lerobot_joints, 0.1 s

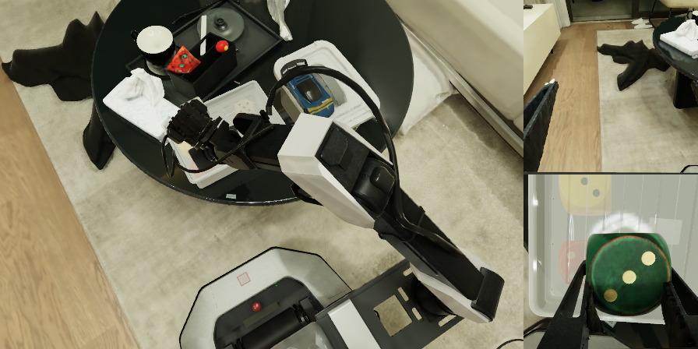R joints 32 144 -111 27 -14 24, 489 -76 102, 51 5 -86, 8 -100 -1, 41. L joints 2 1 0 -1 -1 0, 123 328 265, 100 1 -2, 1 -100 -3, 101. Camera 162 -23 742, 32 -18 -93, -49 -87 0
{"right_j1.pos": 31.9, "right_j2.pos": 144.5, "right_j3.pos": -110.7, "right_j4.pos": 27.3, "right_j5.pos": -14.0, "right_j6.pos": 23.9, "right_grip.pos": 40, "left_j1.pos": 1.7, "left_j2.pos": 0.9, "left_j3.pos": 0.3, "left_j4.pos": -1.2, "left_j5.pos": -0.6, "left_j6.pos": 0.4, "left_grip.pos": 100}

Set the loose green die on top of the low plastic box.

{"right_j1.pos": 32.0, "right_j2.pos": 144.8, "right_j3.pos": -110.7, "right_j4.pos": 27.4, "right_j5.pos": -14.1, "right_j6.pos": 24.0, "right_grip.pos": 0, "left_j1.pos": 1.7, "left_j2.pos": 0.9, "left_j3.pos": 0.3, "left_j4.pos": -1.2, "left_j5.pos": -0.6, "left_j6.pos": 0.4, "left_grip.pos": 100}
